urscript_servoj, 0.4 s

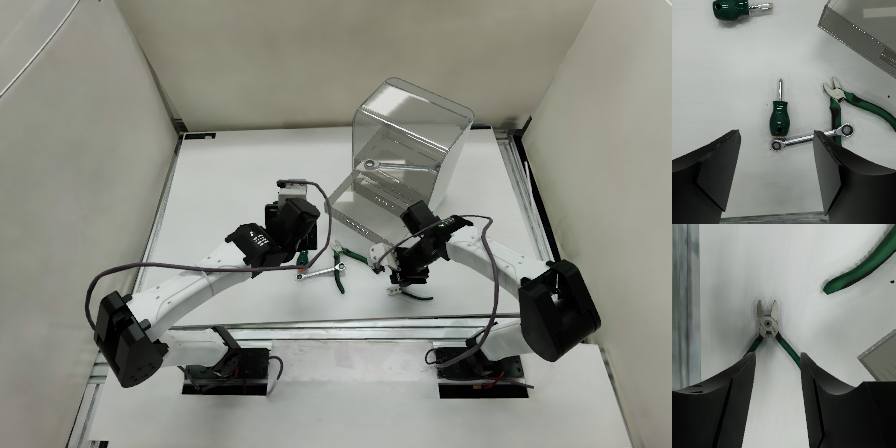R joints 30 81 50 -47 -27 -67, 199 -131 71, -5 48 -87, 98 18 4, 37. L joints -47 71 59 -38 -32 -32, 266 132 191, 77 -2 -64, -4 -100 -1, 60. Camera -184 13 956, 53 2 -85, 0 -100 -3
servoj([0.5281, 1.4126, 0.8735, -0.8117, -0.4666, -1.1755]) # right
rq_move(149) # right
servoj([-0.8144, 1.2366, 1.0279, -0.6620, -0.5624, -0.5573]) # left
rq_move(82) # left

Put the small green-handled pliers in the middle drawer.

servoj([0.5267, 1.4412, 0.8882, -0.8407, -0.5004, -1.2121]) # right
rq_move(146) # right
rq_move(78) # left
